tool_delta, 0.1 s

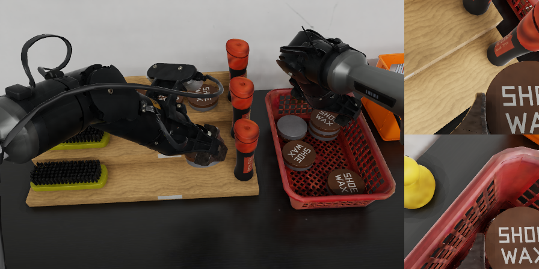R 237 497 496, 43 84 33, 64 -3 -76, 75. L -19 411 334, 50 80 32, 79 -28 -54, 65. Camera 569, -3 75 66, 100 4 0

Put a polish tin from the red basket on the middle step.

R505498498500502501499 L503487507509507516489
